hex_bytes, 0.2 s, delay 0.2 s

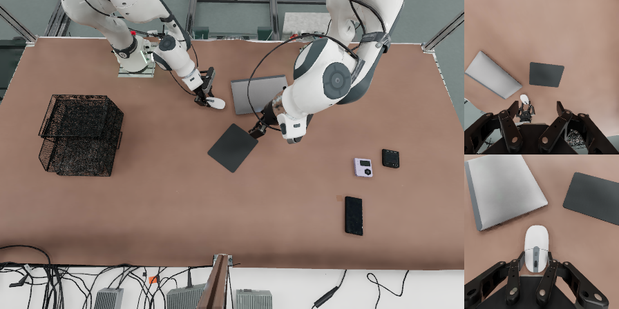R -111 908 596, 38 92 -10, -29 1 -96, 55. L 90 652 337, -34 92 20, -52 0 -85, 87. Camera 931, 0 95 32, 100 0 0

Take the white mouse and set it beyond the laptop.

8008008007F87FB7EE000800800800800800800003
